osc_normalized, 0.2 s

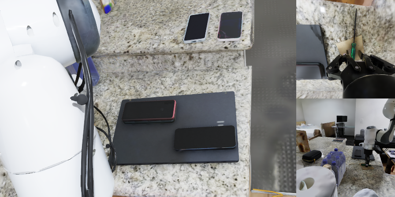R 485 263 23, 0 0 -100, 7 100 0, 44. Camera -144 -184 789, 69 21 -69, 6 -97 -24

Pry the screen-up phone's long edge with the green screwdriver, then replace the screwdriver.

[0.003, 0.003, 0.000, -0.002, 0.010, -0.001, 0.91]
